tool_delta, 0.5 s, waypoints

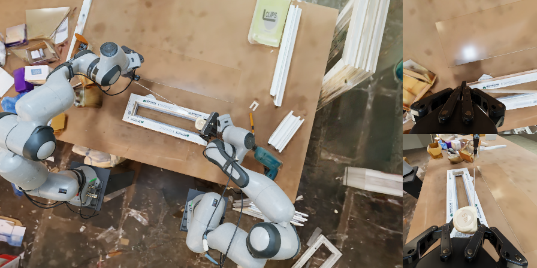R 14 1291 179, -56 77 30, 49 2 87, 62. L -366 1291 438, 0 100 0, 87 0 -49, 2. Camera 1436, 1 99 10, 100 -1 0

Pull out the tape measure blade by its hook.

R550484516490499512461 L545498475501499515498
